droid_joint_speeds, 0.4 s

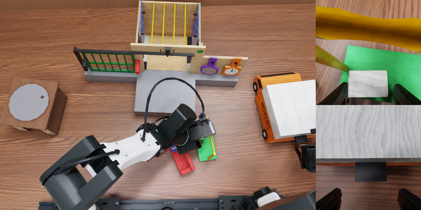R joints -65 69 42 -52 -31 -68, 166 -411 106, 53 5 -85, 10 -100 0, 60. L joints -51 103 47 3 15 19, 222 -98 37, 15 -63 -76, -97 -25 1, 44. Camera 32 31 893, 33 0 -94, -2 -100 0

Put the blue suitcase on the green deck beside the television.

[0.00, 0.00, 0.00, 0.00, 0.00, 0.00, 0.36, 0.09, -0.67, -0.15, -0.57, -0.01, 0.01, 0.41]
